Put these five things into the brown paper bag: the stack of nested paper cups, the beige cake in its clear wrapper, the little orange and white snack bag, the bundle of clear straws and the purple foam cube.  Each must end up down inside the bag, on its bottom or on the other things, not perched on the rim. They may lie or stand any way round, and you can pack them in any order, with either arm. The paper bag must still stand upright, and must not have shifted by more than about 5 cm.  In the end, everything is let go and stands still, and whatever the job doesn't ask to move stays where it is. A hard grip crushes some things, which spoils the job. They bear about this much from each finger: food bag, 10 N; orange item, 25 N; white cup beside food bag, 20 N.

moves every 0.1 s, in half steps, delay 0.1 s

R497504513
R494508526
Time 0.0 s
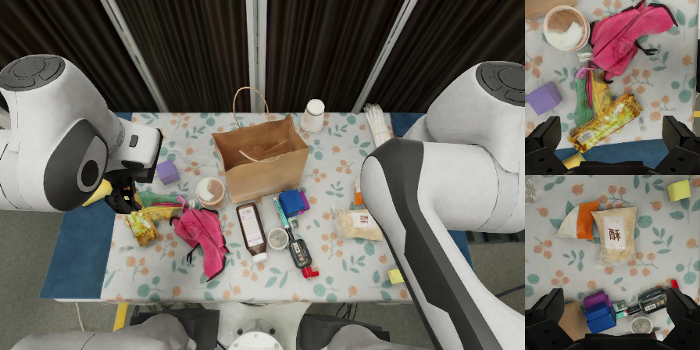C567 R561645303499600502492502400085e554561184 L434649305499600496494496400085e429561190

R483518564498488499500
R474530598496478499500
R462546637491452498500
R456558666486430499500
R455566686481414498500
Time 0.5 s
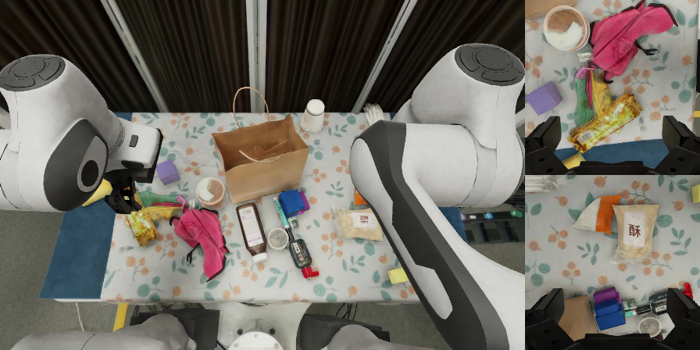C567 R556648316499600503511503401085e555558199 L434649305499600496494496400085e429561190

R457570697481406498500
R460572703480404499500
R463572705482402500500
R464570704480400502500
R464568701480400502500
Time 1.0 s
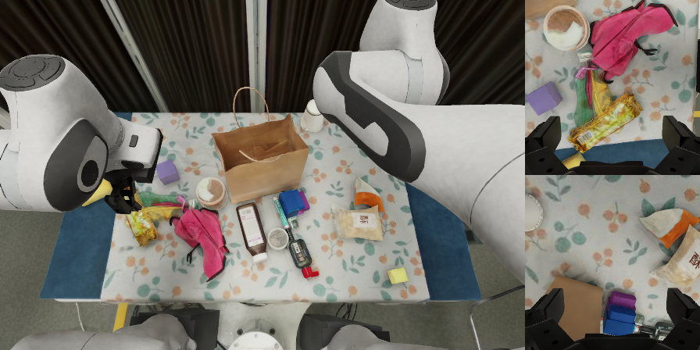C567 R547658349499600495566496425085e555558238 L434649305499600496494496400085e429561190

R462564697481400505500
R461562696479402506500
R461580683480400509500
R465596671480398512500
R476616633483416512500
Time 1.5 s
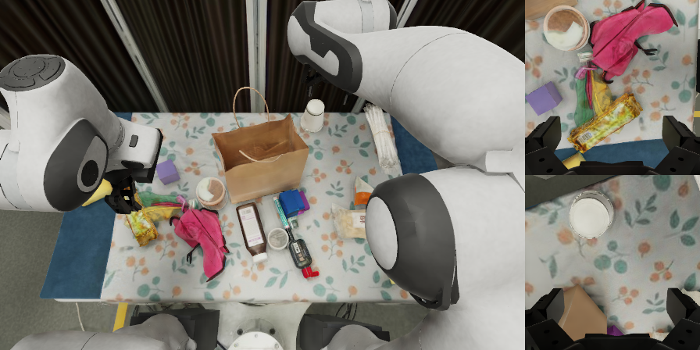C567 R539670380502599485598496481085e552575272 L434649305499600496494496400085e429561190

R488628599485434511500
R499608564489460507500
R505580538492476504500
R505540522496488502500
R501512514496492502500
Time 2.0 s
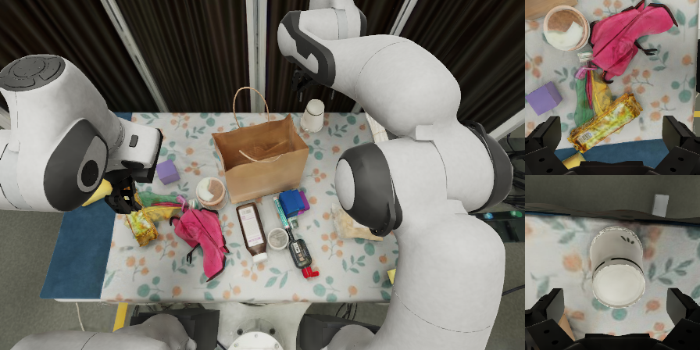C567 R538690391502598480600500508085e551593288 L434649305499600496494496400085e429561190

R502496510
R502494507
R505498504
R503504503
R503506503
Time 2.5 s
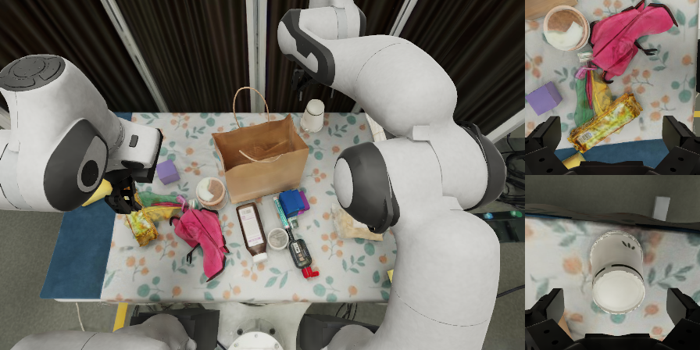C567 R538689392502598480599500510085e551596290 L434649305499600496494496400085e429561190

R502506501
R500504503
hold
hold
hold
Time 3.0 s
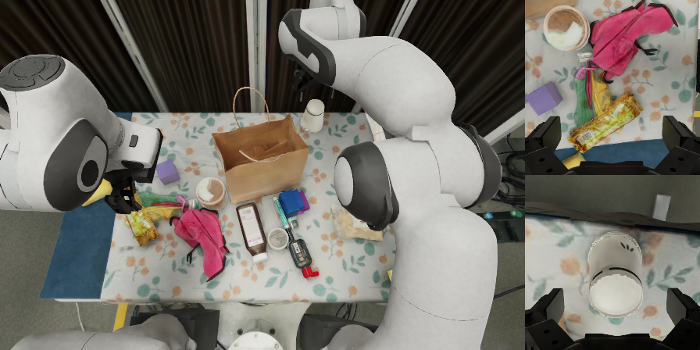C567 R538690392502598479599500511085e552597291 L434649305499600496494496400085e429561190

hold
hold
hold
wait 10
R502510488501502498487
R504522480501502498487
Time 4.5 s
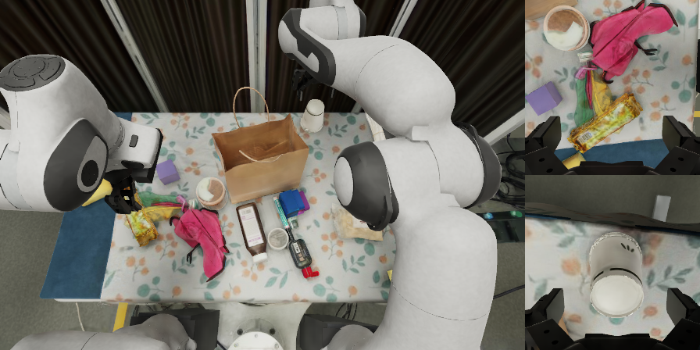C567 R538690392502598479599501511082e552597291 L434649305499600496494496400085e429561190

R503536477501502498490
R505544481
R506544487
R506540492
R506526499506502499486
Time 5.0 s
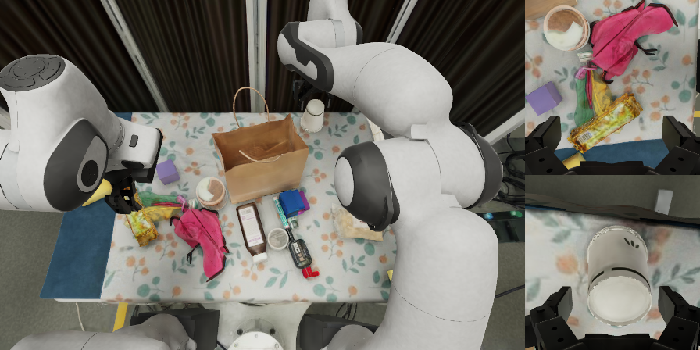C567 R538697388502597477599500511072e552597290 L434649305499600496494496400085e429561190

R505514504506502499486
R505506507506504499489
R504502508506504499500
R504502508506504499500
R504502508506504499500
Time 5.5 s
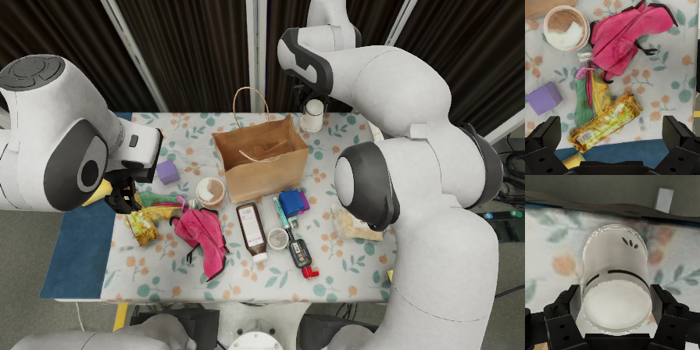C567 R538699388503597477599500512057e552597290 L434649305499600496494496400085e429561190

R505502504
hold
hold
hold
hold
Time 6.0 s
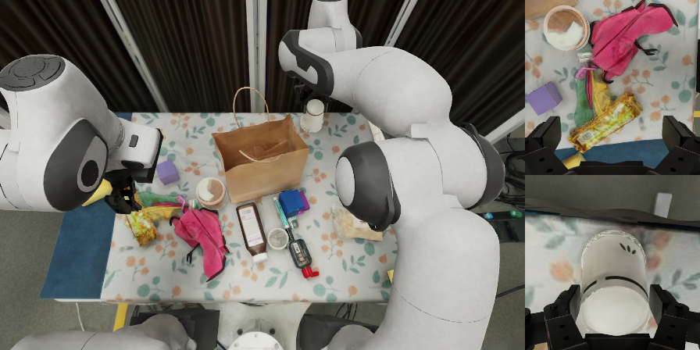C567 R539699389502598479600500510057e552596290 L434649305499600496494496400085e429561190

R500506500
R500514500
R499524502
R499530502
R499536504
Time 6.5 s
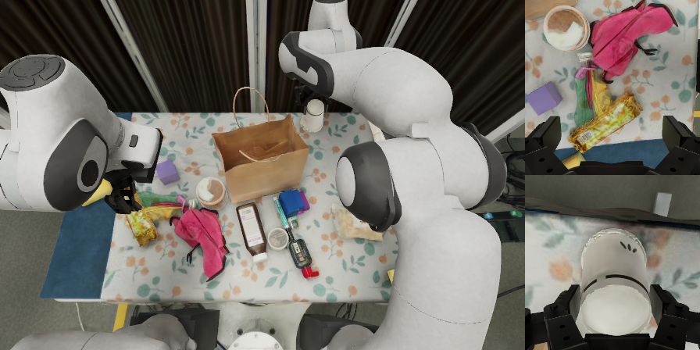C567 R539700388502598479600500510057e552596290 L434649305499600496494496400085e429561190

R498540506
R499542507
R499548507
R499546507
R499546507
R499546507
R499546507
R499546507
R499546507
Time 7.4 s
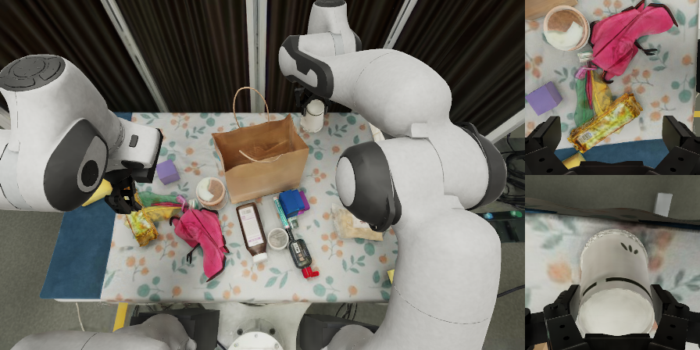C567 R539702388502598480600500510058e552595290 L434649305499600496494496400085e429561190

R499544507
R499544507
R499532507
R499520507
R499496507
R499474507
R499452507
R498432506
R499410502
R498398499
R496372492497498503500
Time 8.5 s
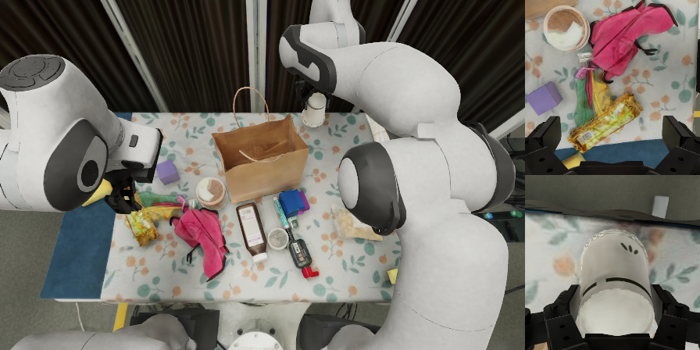C567 R539691389503598481600499510058e552591287 L434649305499600496494496400085e429561190

R493352486496496505500
R489334475496494507500
R487326466497494510500
R483326458497492513500
R481328451496490515500
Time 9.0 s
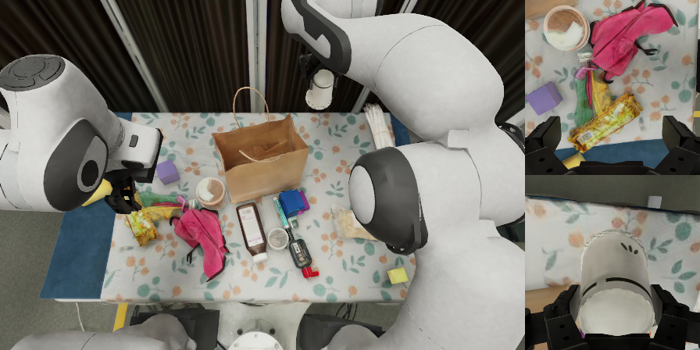C567 R539661386502599483599499510058e553581279 L434649305499600496494496400085e429561190

R470336439494490516500
R459342430496488517500
R442364419496488517500
R431382407496488520500
R419416394495488519500
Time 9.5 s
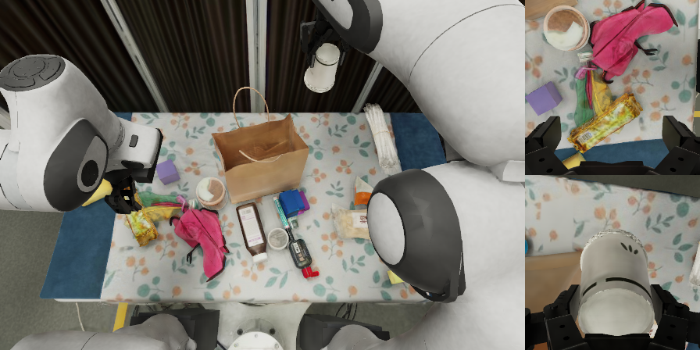C567 R532632375496599484599506514058e553570267 L434649305499600496494496400085e429561190

R414440388495488519500
R409468384493488518500
R406486381494490516500
R402504386496492515500
R400514389499492514500
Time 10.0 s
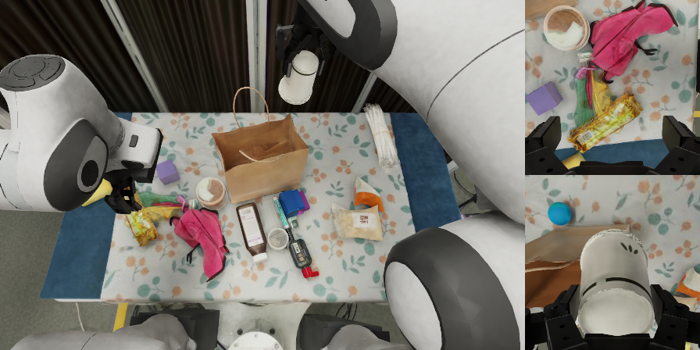C567 R516624356488598482597515520058e551561252 L434649305499600496494496400085e429561190

R402520396498494512500
R405522401500496510500
R426518423499498507500
R443512443499500507500
R466504469501500506500
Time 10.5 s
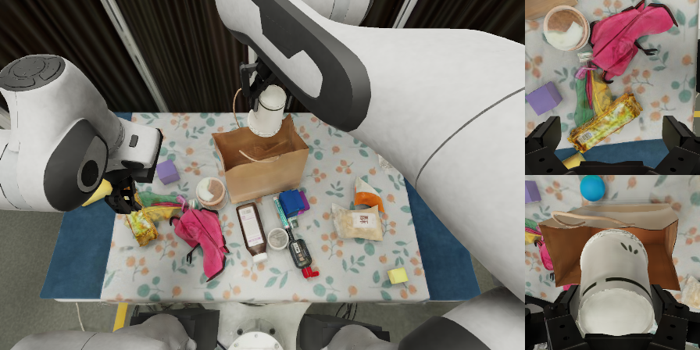C567 R501628339486597481596518522058e549557240 L434649305499600496494496400085e429561190

R479498488499500507500
R484494497499500507500
R484494500499500507500
R485492503499500507500
R485492503499500507500
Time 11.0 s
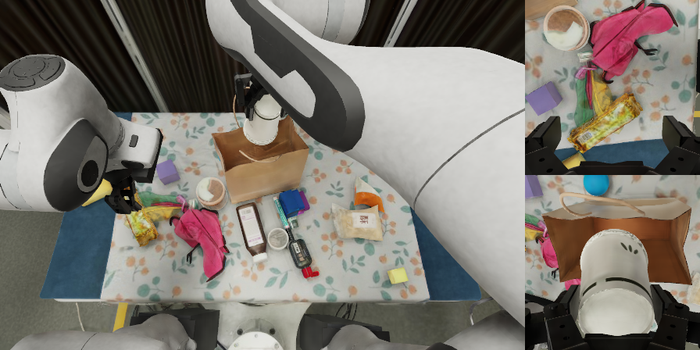C567 R500628337486597481596518522058e549556237 L434649305499600496494496400085e429561190

R487492503
R492494504
R495494503
R497496503
R499496504
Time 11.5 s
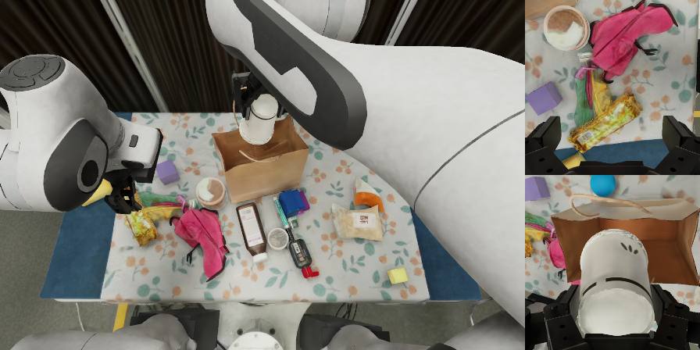C567 R498628337484597481596520521058e549556237 L434649305499600496494496400085e429561190

R500498503
hold
hold
hold
hold
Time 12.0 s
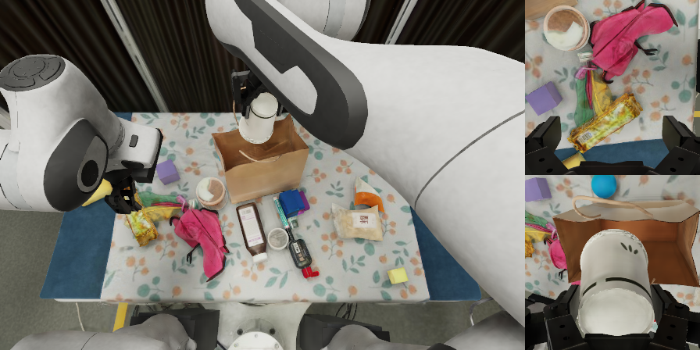C567 R498627337483597481595521522058e549556237 L434649305499600496494496400085e429561190

R498514499
R497528497
R494560492500496500500
R489588488
R484608484500494500500
R482616480
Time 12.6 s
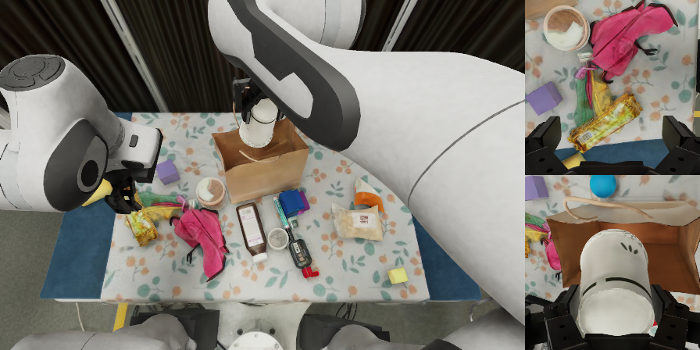C567 R498636337483597481595521524058e549556238 L434649305499600496494496400085e429561190

R481618482500496497500
R480616483501498496500
R480614486504498495500
R482612488507500498500
R486612489508500496500
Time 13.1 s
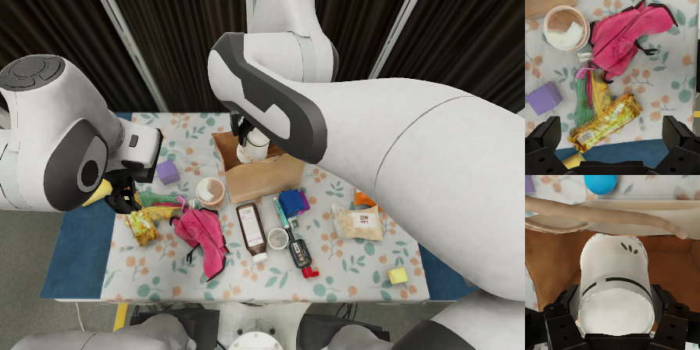C567 R494657335484597480595521525058e548558242 L434649305499600496494496400085e429561190

R487612487510500498500
R485612487508498499500
R481612485508498499500
R479610485507498501500
R474610484509498502500
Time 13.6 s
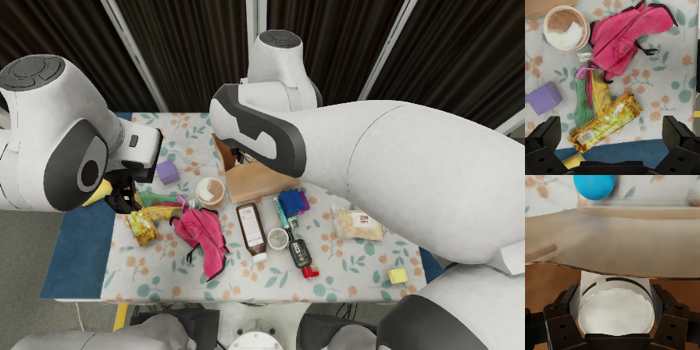C567 R491676334483597484595521525058e546560247 L434649305499600496494496400085e429561190

R476592485507498501500
R477578487507498501500
R482558490
R485546493
R489530494
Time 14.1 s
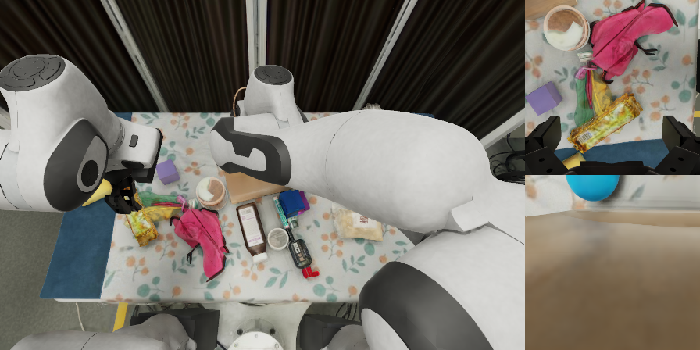C567 R488690332482597487594521526058e545562253 L434649305499600496494496400085e429561190

R492520494
R495512493503498500508
R497510495503498500508
R497508495503498500506
R498508493
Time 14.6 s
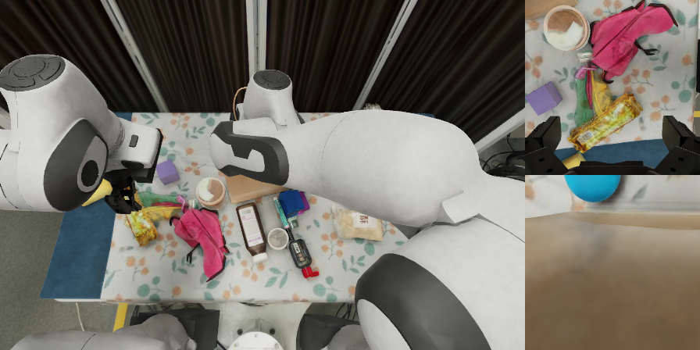C567 R487691332481597487594522526065e544563254 L434649305499600496494496400085e429561190

R498508493
R499506494
R500504497
hold
hold
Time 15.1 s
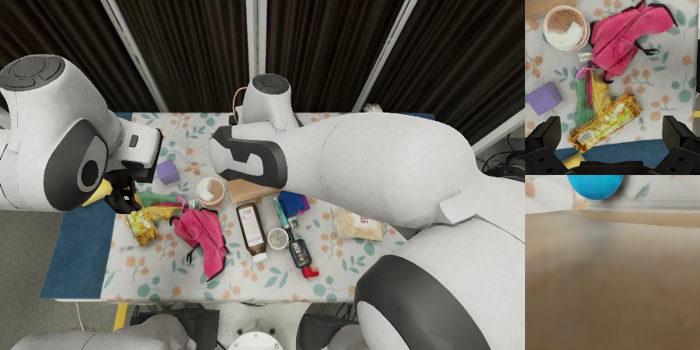C567 R487692331481597488594521527065e544563254 L434649305499600496494496400085e429561190

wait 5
R506486502
R507474504
R515446507503502497500
R520418511
R528384510504500493500
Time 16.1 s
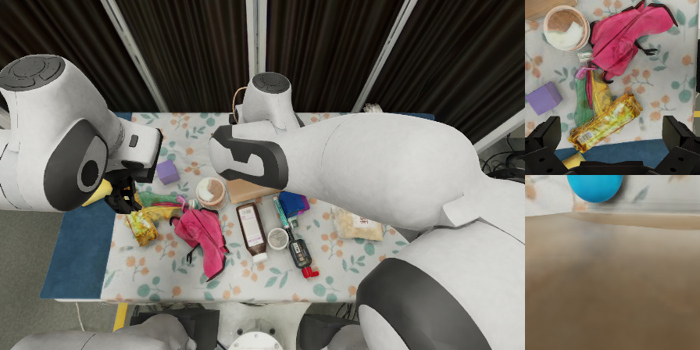C567 R487689333482598490594521527065e545562251 L434649305499600496494496400085e429561190

R534358510503500490500
R536340509503502487500
R541330507503504487500
R541326507502504488519
R542328506502504488519
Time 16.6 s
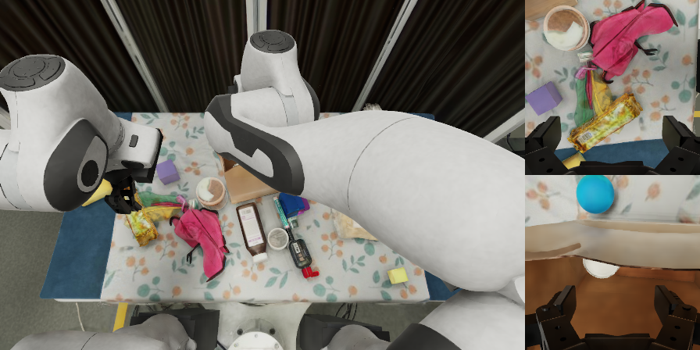C567 R492663337487599494594514530068e547557239 L434649305499600496494496400085e429561190

R552332496495518493516
R561336486488532498507
R601388469481552505500
R633436454475568511500
R652492438472576516500
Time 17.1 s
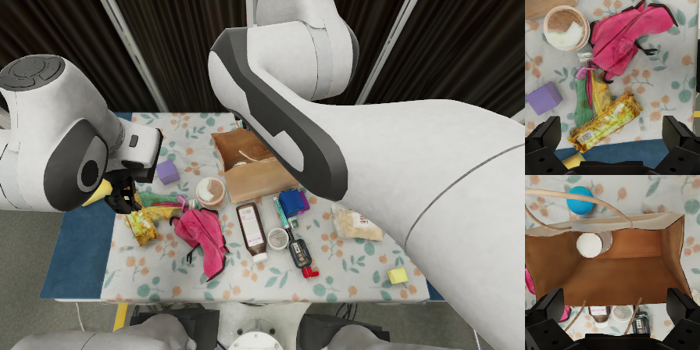C567 R507637337488599493599513509084e550555228 L434649305499600496494496400085e429561190

R656526424472580518500
R645554412471588520500
R631564403471594520500
R618576400471598520500
R610582404473600520500
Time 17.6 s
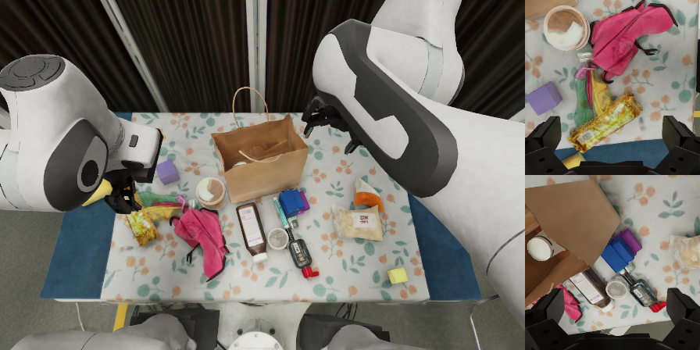C567 R538648325473595486587518454084e554554219 L434649305499600496494496400085e429561190

R602592408476600517500
R598598410476598517500
R592602413476596517500
R590604416476596517500
R573610430476592517500
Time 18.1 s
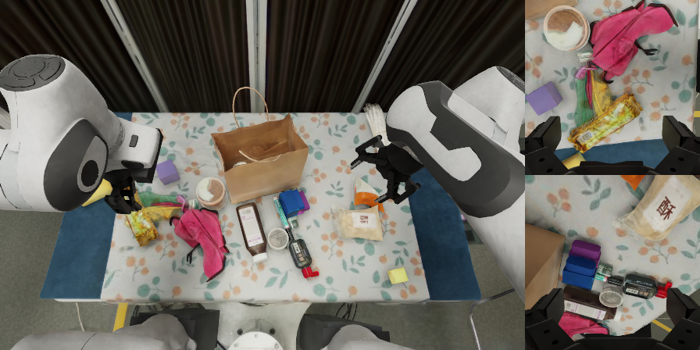C567 R561668309459591491543511410084e556554216 L434649305499600496494496400085e429561190

R559616445477588515500
R534618465481570513500
R518620481484554510500
R504598495488534508500
R499576504492520506500
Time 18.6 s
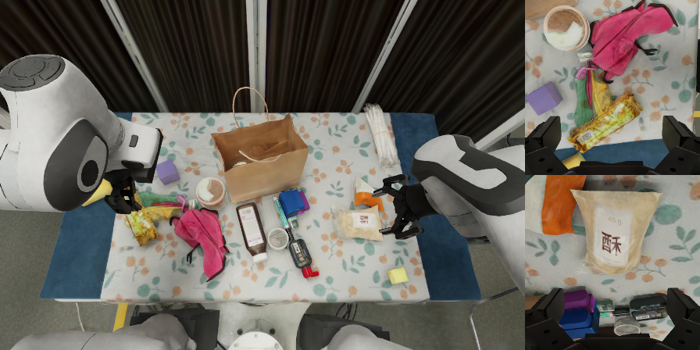C567 R570690300452588500503502400084e559554221 L434649305499600496494496400085e429561190

R497544510496512505500
R493520515499506504500
R492504516502504504500
R492496519503502505500
R492494519503504505500
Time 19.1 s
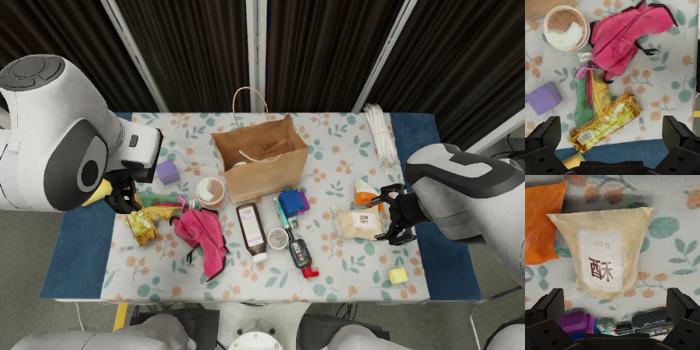C567 R570696300452588499499499400084e562555229 L434649305499600496494496400085e429561190

R490494518503502505500
R493496512
R496498507
hold
hold
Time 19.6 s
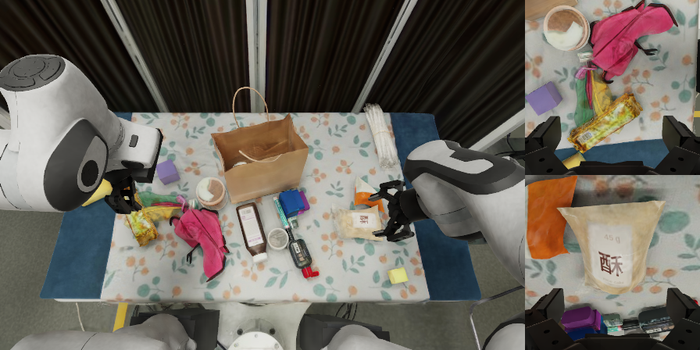C567 R569695302451587501498500400084e562555229 L434649305499600496494496400085e429561190

hold
R497498497
R496498499
R496498499
hold
